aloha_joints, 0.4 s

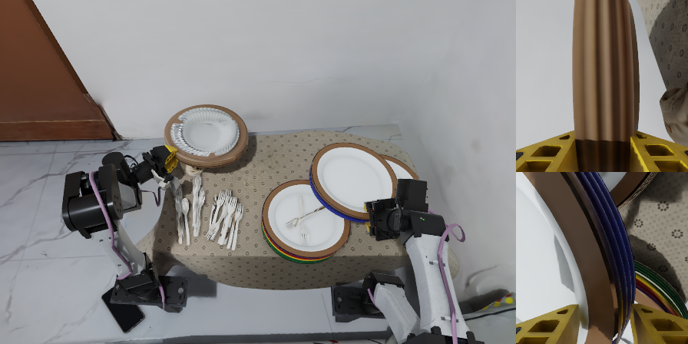R joints -5 49 41 -56 -12 75, 206 -293 146, 46 17 -87, -86 -18 -48, 33. L joints 20 104 30 63 66 99, 381 288 138, 69 -72 -8, -7 4 -100, 29. Camera -159 19 965, 51 1 -86, 5 -100 2
[0.344, 1.819, 0.529, 1.094, 1.145, 1.731, 0.31, -0.092, 0.853, 0.721, -0.970, -0.216, 1.308, 0.35]

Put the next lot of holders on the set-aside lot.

[0.344, 1.819, 0.529, 1.094, 1.145, 1.731, 0.00, -0.265, 0.956, 0.721, -0.838, -0.152, 1.396, 0.00]
